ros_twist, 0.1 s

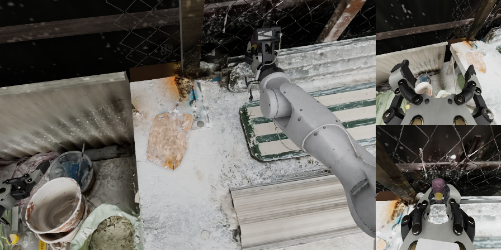R 758 -290 196, 98 0 -19, 0 -100 0, 27. L 460 354 271, 93 -24 -27, -25 -97 -1, 121. Camera 226 6 839, 41 -6 -91, -16 -99 0

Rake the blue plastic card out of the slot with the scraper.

right_twist: {linear: {x: 0.003, y: 0.013, z: 0.000}, angular: {x: 0.00, y: 0.00, z: 0.00}}
right_gripper: {position: 0.000}
left_twist: {linear: {x: 0.000, y: 0.000, z: 0.000}, angular: {x: 0.00, y: 0.00, z: 0.00}}
left_gripper: {position: 0.121}
